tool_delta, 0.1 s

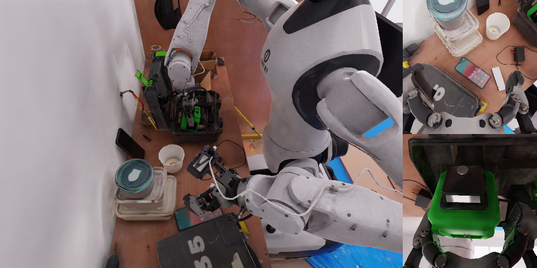R -39 690 696, 13 99 -3, -2 4 100, 114. L 2 540 291, -65 61 45, 57 0 82, 120. Camera 790, 0 76 66, 100 0 0

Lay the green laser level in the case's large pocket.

R501500506500500500482 L500500500500500500501
